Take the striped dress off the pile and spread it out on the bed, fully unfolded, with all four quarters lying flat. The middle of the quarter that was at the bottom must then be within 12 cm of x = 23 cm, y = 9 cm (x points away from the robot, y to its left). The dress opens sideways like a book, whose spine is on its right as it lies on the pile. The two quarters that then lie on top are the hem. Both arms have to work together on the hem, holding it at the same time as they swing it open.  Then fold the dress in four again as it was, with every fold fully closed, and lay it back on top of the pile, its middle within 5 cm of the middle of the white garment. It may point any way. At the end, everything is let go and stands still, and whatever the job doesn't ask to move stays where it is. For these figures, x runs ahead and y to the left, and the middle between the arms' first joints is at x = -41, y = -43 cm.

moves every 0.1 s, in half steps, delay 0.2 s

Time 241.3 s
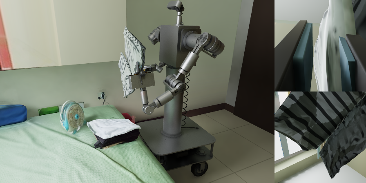C520 R510612684453492412588497453082e595595777 L505568556483405526594493534011e568605550

L492510489506516491490
L494510492504516492490
L493510490504514492490
L495508494504512495490
L495506496504514495490e486486495
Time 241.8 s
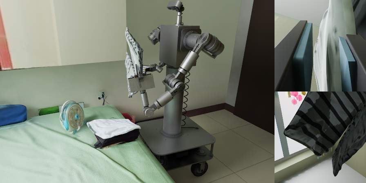C520 R510612684453492412588497453082e595595777 L503571553479405522597483518011e566603547

L494506495502516493490e493492498
L495506494502514493490
L495506496502512493490
L496506498502512493490
L497506500501514494490
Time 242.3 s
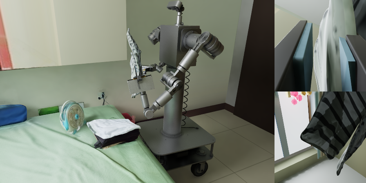C520 R510612684453492412588497453082e595595777 L502573552476406523597476504011e563600544

L497506500501514494490
L496506498501512494490
L497504500500508497490
L498504501500508497490
L498504501502512496490
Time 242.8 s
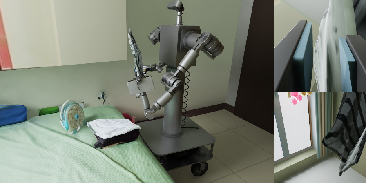C520 R510612684453492412588497453082e595595777 L501574551474407525595471492011e563599543

L497504500502512496490
L497506500499510496490
L498506501499512496490
L498504501500508497490
L498504501502508499490
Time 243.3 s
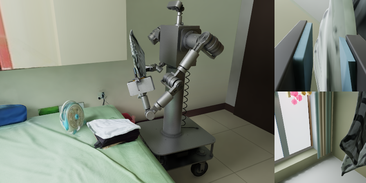C520 R510612684453492412588497453082e595595777 L500576552472408527593467483011e564599542

L497504502502512496490
L497504502502512496490
L498506501502512496490
L498506501501512494490
L498504501500508497490
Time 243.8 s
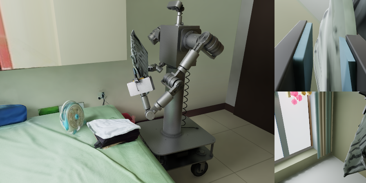C520 R510612684453492412588497453082e595595777 L500576552470409528589463474011e564599541

hold
hold
hold
hold
hold
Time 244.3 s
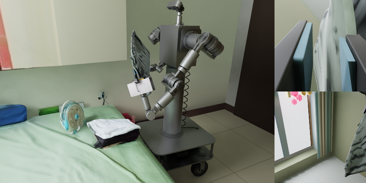C520 R510612684453492412588497453082e595595777 L500577552469409529587461470011e564600541

hold
hold
hold
L499502498498502497490e503502498
L494510495493508490490e512506489
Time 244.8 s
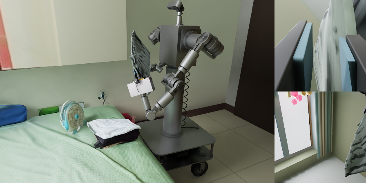C520 R510612684453492412588497453082e595595777 L500577552469409529587461469011e565600541

L488520491487514482490e523510478
L484528489484520475490e534516469
L483534488480524467490e550520463
L487540490478526461490e562524459
L492546496480526457490e560518457
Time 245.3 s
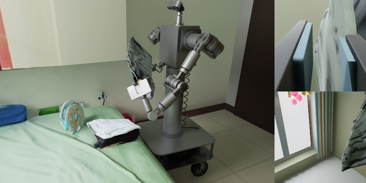C520 R510612684453492412588497453082e595595777 L496582550460419543574444463011e570601536

L493544498485522456490e559512458
L500542503486520458490e554508462
L504538505490518463490e548504467
L505530506493514468490e538500474
L503522508494510475490e533500480
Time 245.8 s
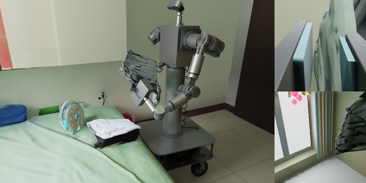C520 R510612684453492412588497453082e595595777 L493594550444447564536415462011e585605526

L505514506498506487490e519500488
L504504502e508500497
hold
hold
hold
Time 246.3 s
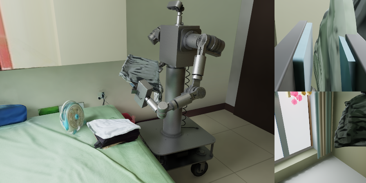C520 R510612684453492412588497453082e595595777 L494598551442458570520410463011e591605521

hold
L497502500495506486490
L496504501488514474490
L498502501487516472490
L498502501488516471490
L502504506487516472490
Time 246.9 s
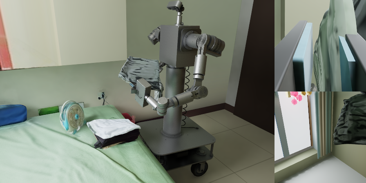C520 R510612684453492412588497453082e595595777 L494598551441470575506406466011e592601516

L503502508485516474490
R499500488499496506473 L503502508489512478490
R496500475500494513473 L503500508492508486490
R495500474501492514488 L504502509492508486490
R496500475500492513500 L503502508492508486490
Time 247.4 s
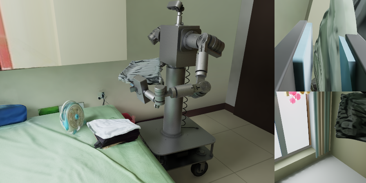C520 R510612682454490412589500454063e594597777 L494599553448492585479405478011e591592506

R495500474498492514500 L506502508492506486490
R497500472498492514500 L506502508492506486490
R497498472498492514500 L506502508492506486490
R495498474500492513500 L503500508492506486490
R495500474500492513500 L505504506490504487490
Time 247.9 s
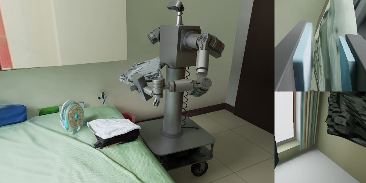C520 R509613675463484408591512461057e586604774 L495600555453505588464408486011e590586501

R495500474498492514500 L506504505490502487490
R495500474499492516500 L508506504491504484490
R496500475500492513500 L505504504492504486490
R496500475500492513500 L504504502490502487490
R497500472499492516500 L506508501489500486490
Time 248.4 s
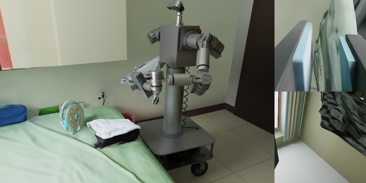C520 R508613668473479406592523468056e578610771 L497601557458519589451413496011e589579497

R495500474498492514500 L506508498489498486490
R495498474498492514500 L506506498490498487490
R495498474498492514500 L506506498492498486490
R495500474500492513500 L506508495491498484490
R495500474501492514500 L506508495489498486490
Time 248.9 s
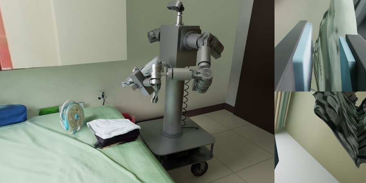C520 R507613661483475405590535475056e569614767 L498603557461533586440420503011e589572494

R496500475498492514500 L504508495490498487490
R498500487498496507500 L503504498495500494490
R498498487499496506500e479504498 L503502498496500495490
R498500481500494510500e469506496 L504506495493498490490
R498500481500494510500 L504506495493498490490
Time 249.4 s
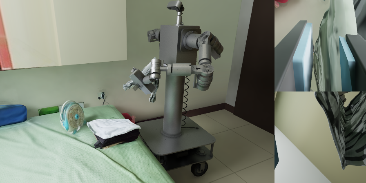C520 R507613655492473404587544480056e560617763 L500605556464543583431428507011e588567492

R496500485499496508500 L502506496494498492490
R498500487499496508500 L502506496494498492490
R498500487500496507500 L503504498495500494490
R499500488501498504500 L502502499496500495490
R500498490499498506500
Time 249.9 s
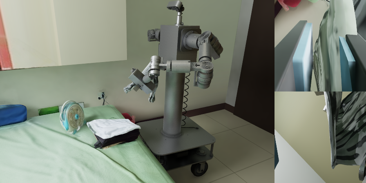C520 R506613651499472404584551484056e554619760 L500607554466551579425435510011e587563491

R498500491499496506500
R498500491501496504500
R498500491501498504500
R498500491498498504500
R500500493
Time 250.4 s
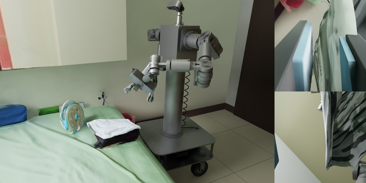C520 R506613648503472404582555487056e550619758 L500607554467552579424436510011e586562491

R498500494500498503500
R499500496
R499500496500498503500
R499500496
R498498494500500503500
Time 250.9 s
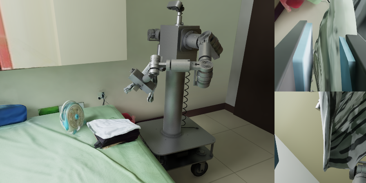C520 R506613647505472404581557488056e548620757 L500607554467552579424436510011e586562491

R499498496501498504500
R499500496
R499500496
R499500496500498503500 Le502510503
R499500496 Le504510502
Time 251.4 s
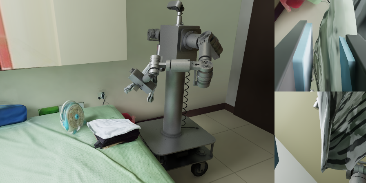C520 R505613645507472404580560489056e546620756 L500607554467552579424436510011e586562491

R499500496500500503500
R501500494
hold
hold
hold
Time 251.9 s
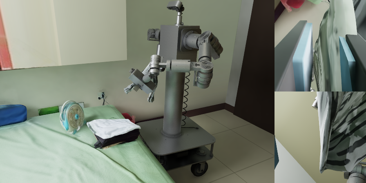C520 R505613644509472404579561489056e545620755 L501607554467552578424436510011e587563491

hold
hold
R503496490
R507492480
R509490476
R509490476
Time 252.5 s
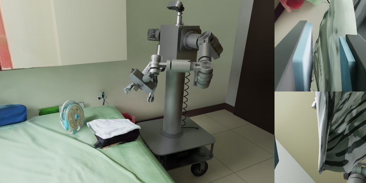C520 R506613643509472404578561489056e545620754 L500607554467552578424436510011e587563491

R506492481
R506492481500502500500
R508490477
R509490476
R506492475
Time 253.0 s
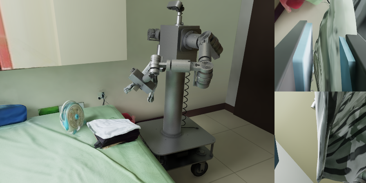C520 R508610636508472404578562488056e546620750 L500607554467552578424436510011e587563491

R506492481500502500500
R504492482
R504492479
R503492480
R501494482
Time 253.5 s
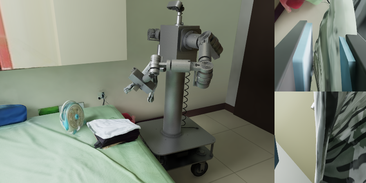C520 R509608630507472404578562488056e547621746 L500607554467552578424436510011e587563491

R502494483
R504494485
R502496489
R500496490e490500500
R502498489e488500501
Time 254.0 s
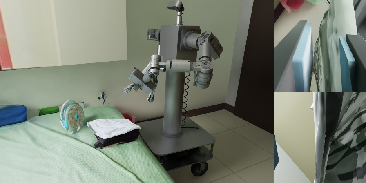C520 R510606626507472404578562488056e546621743 L500607554467552578424436510011e587563491

R503498490
R501496492
R500498493
R500498493
R500498493
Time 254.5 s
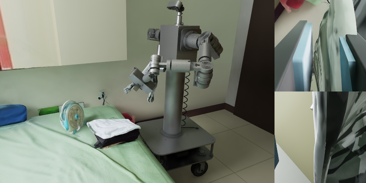C520 R510606623507472404578561488056e545620742 L500607554467552578424436510011e587563491

R500498493
R501498494
R501498494
R501498494
R501498494
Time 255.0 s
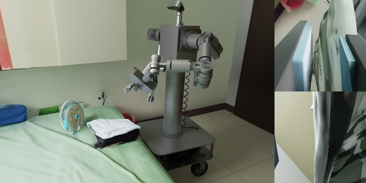C520 R510605621507472404578561488056e544620741 L500607554467552578424436510011e587563491

R499498496
R499498496e488500504
R501500494e489500506
R502500496
R499498496
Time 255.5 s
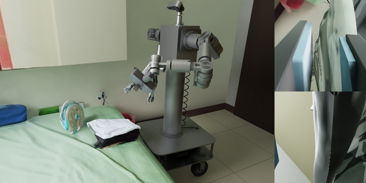C520 R511605620507472404578561488056e543620740 L500607554467552578424436510011e587563491

R499500496
R500500497
R502500499500500500460
R500498500500500500460
R500500500500500500460
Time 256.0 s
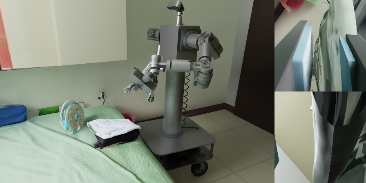C520 R511605619507472404578561488048e543620740 L500607554467552578424436510011e587563491

R500500500500500500477
R500498500502500499486
R500500500502500499487
R500500500500500500487
hold
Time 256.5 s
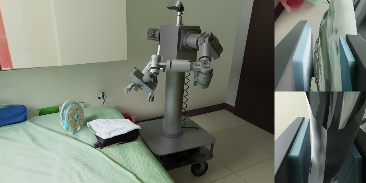C520 R511604619507472404577562488014e543620740 L500607554467553578423437510011e587563491

hold
hold
hold
L500500500498500501514
L500500500498500501509
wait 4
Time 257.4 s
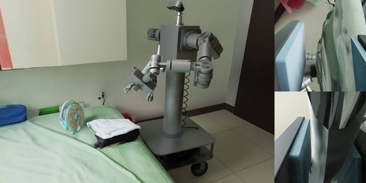C520 R510604619507472404578562488014e543620740 L501607554467553578424436511021e587563491

hold
L504494489
L508488481
L508486477
L506486475
L508486477
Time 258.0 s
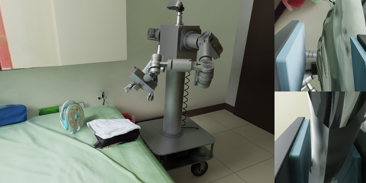C520 R511604618508472404577562488014e542620739 L502605553468552579424436511020e588562490

L508486477
L508486477
L508486477
L509486476
L509484476
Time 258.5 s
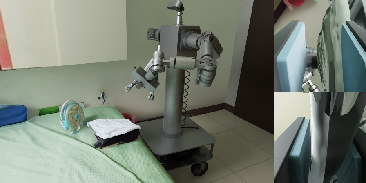C520 R511604618508472404577562488014e542620740 L505602547468552579424436511020e591560489

L508484477
Re489500506 L508486477
R498504501499498496490e491500504 L506498475500500500520
R498508504498498491490 L504510475500500500520
R495508504497500490490 L504510475500498500507
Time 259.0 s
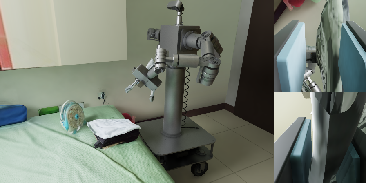C520 R511605619507473404578561488013e542620740 L507598540467552579424436511026e593557488

R497508502497500490490 L506510475
R497508502498500491490 L506512475
R496508505498498491490 L504512475
R495508504498498491490 L505510476
R495508504500500490490 L504516482503496498500
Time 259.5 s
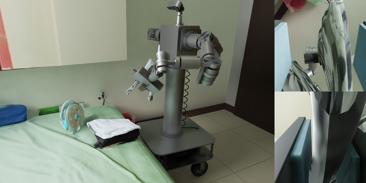C520 R510608620506470405583554488013e543620740 L508600533466552578424436510040e594558488

R495508504499500488490 L501522484505494496500
R495508504497498490490 L502526486504494495500
R495508504497498490490e489500506 L502524486504492495500
R495508504497500490490 L502524486504492495500
R498510504498500491490 L504524485504492495500
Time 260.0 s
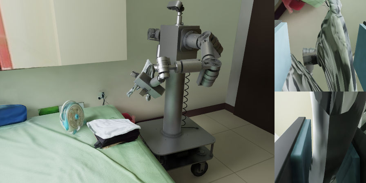C520 R509610621504468405589545489013e544620740 L509605529465551578422438505040e594560488

R497508502500500493490 L502518489503494498500
R495508504498498491490 L502522493503494498500
R494510505499498488490 L501526494504492495500
R495510504499500488490 L504528495504490492500
R495510504498500487490 L504528495505490494500
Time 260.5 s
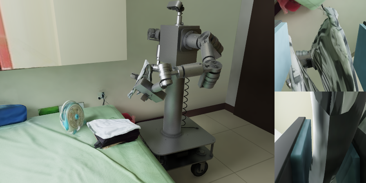C520 R508613622502467406593536489013e543620740 L509611526461549578420441497040e596562488

R494510505498498487490 L504528495505492494500
R495508504498500491490 L500522497504492495500
R495508504498500491490 L502522499504492495500
R495510504499500488490e492500506 L505526496504492495500
R495510504499500488490 L505528496504492495500
